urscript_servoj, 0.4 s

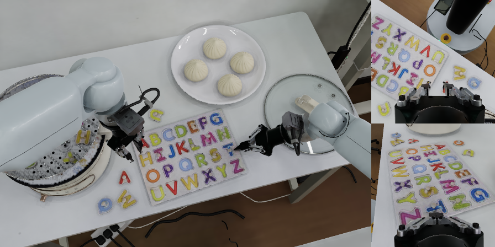R joints -30 36 -28 71 27 4 -52, 461 -221 14, 18 69 -70, 97 -24 1, 0. L joints 145 65 -94 -82 -18 -7 69, 467 72 170, -16 -7 -99, -56 83 3, 25. Camera 118 33 1071, 40 -11 -91, -26 -96 0
servoj([-0.5280, 0.6230, -0.4807, 1.2322, 0.4626, 0.0661, -0.9110]) # right
rq_move(255) # right
servoj([2.5265, 1.1306, -1.6320, -1.4292, -0.3124, -0.1197, 1.1960]) # left
rq_move(180) # left

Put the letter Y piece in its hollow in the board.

servoj([-0.5283, 0.6246, -0.4829, 1.2294, 0.4607, 0.0608, -0.9104]) # right
servoj([2.3995, 0.8941, -1.6128, -1.3681, -0.5693, -0.1327, 1.3033]) # left
